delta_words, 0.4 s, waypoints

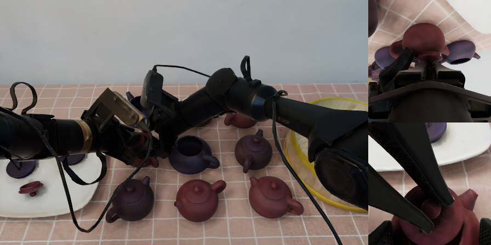R -94 497 417, -75 66 3, 4 0 100, 63. L -114 474 411, 47 66 59, -70 -13 70, 12. Camera 554, -1 73 69, 100 1 0

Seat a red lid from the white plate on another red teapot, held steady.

R right 2 down 6 tipright 1 open 1 L right 13 down 9 near 5 tipnear 1 close 5
